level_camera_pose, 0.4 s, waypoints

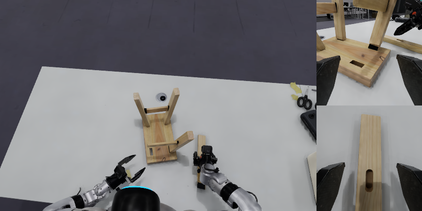R 195 988 321, 7 70 71, 100 -1 -9, 57. L -80 950 269, 78 0 62, 62 -4 -78, 63. Camera 1043, 0 87 49, 100 0 0
R549747330507570571600499491057 L480737317578500562562496422063

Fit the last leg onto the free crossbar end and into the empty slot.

R549747330507572569600500491058 L480738317578500562562496422064
